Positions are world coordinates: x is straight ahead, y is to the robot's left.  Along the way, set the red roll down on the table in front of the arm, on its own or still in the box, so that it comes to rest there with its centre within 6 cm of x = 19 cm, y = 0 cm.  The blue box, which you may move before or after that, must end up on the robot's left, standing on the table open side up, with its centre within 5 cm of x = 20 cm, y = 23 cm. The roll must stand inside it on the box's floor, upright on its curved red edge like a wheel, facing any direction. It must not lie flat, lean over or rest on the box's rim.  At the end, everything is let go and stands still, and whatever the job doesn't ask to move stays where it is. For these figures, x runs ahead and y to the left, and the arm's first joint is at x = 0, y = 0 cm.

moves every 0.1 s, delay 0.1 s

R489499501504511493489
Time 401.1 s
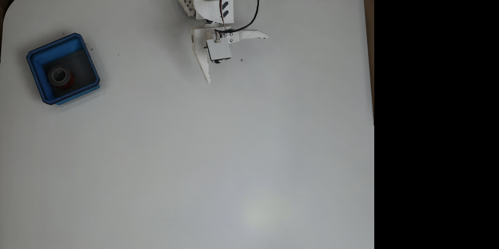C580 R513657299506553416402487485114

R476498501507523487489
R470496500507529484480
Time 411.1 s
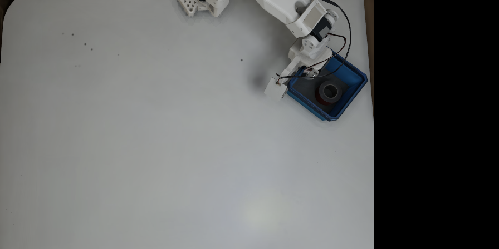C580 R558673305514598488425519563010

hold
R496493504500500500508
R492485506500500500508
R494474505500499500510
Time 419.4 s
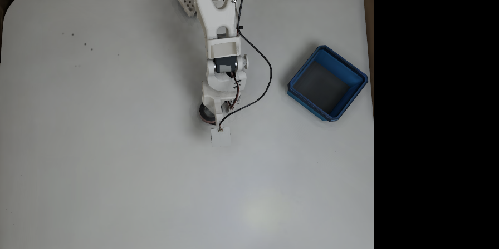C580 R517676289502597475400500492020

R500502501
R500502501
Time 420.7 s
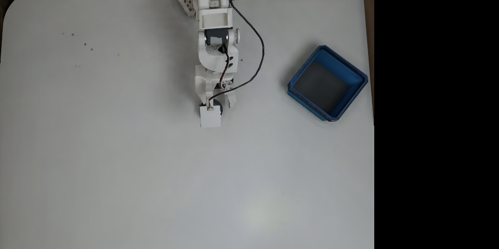C580 R513669289503584446400502499035

R489501500471503501517
R489501501471503502512
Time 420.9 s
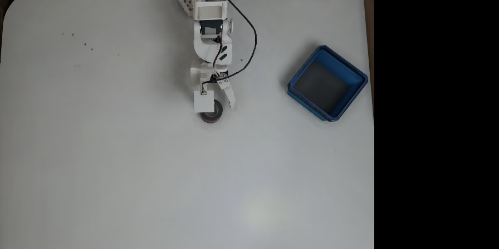C580 R511668288501568427400503501046

R492503503479503502512
R494504503486502502506
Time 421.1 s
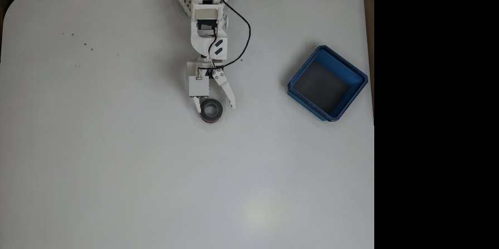C580 R509667288499551414400502503055

R496502502494501502500
R498503502
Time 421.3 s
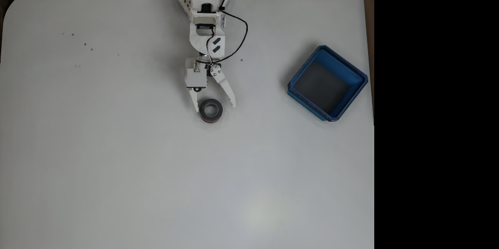C580 R508668288497542409400502504058

hold
hold
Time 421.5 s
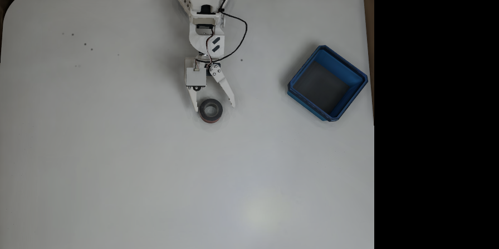C580 R508668288497542409400502504058

hold
R499506502
R499511502
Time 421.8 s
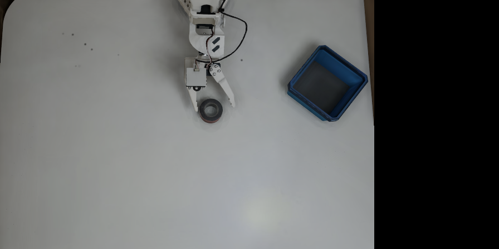C580 R507669288497543410400501504058

R499514499
R500513495
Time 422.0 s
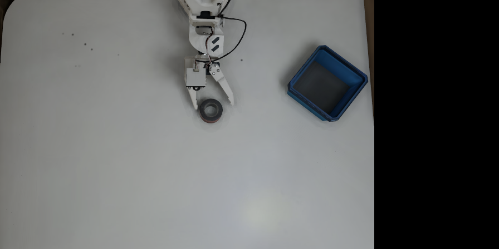C580 R507672290497545411400501504058

R500511494
R500510495
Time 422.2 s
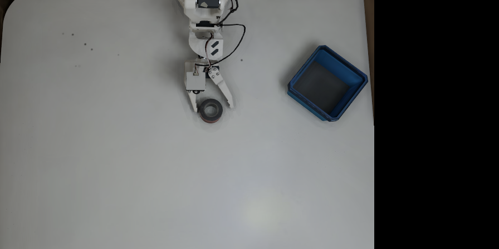C580 R507675289497545411400501504058

R500505497499500501460
R500500498500500501460
